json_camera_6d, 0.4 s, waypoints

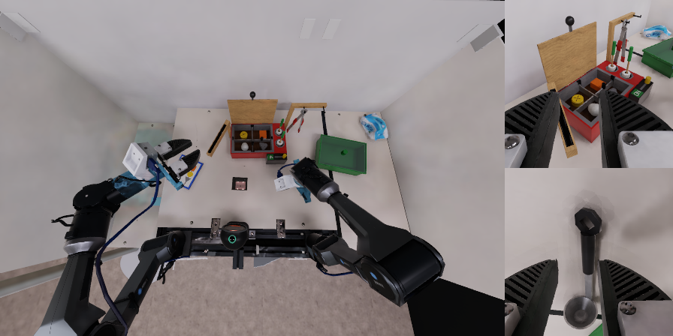R 211 67 652, 27 24 93, -18 -94 30, 33. L -182 -57 456, 69 -55 46, 69 70 -19, 32. Camera 691, 1 -28 -96
{"right": {"position": [0.211, 0.067, 0.652], "rotation": [-0.946, 0.251, 0.206, -0.184, -0.937, 0.298], "gripper": 0.033}, "left": {"position": [-0.182, -0.057, 0.456], "rotation": [0.219, -0.447, -0.868, 0.686, 0.702, -0.189], "gripper": 0.032}}

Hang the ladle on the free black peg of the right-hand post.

{"right": {"position": [0.216, 0.069, 0.689], "rotation": [-0.950, 0.243, 0.195, -0.184, -0.943, 0.279], "gripper": 0.032}, "left": {"position": [-0.182, -0.057, 0.456], "rotation": [0.218, -0.447, -0.867, 0.686, 0.702, -0.189], "gripper": 0.032}}
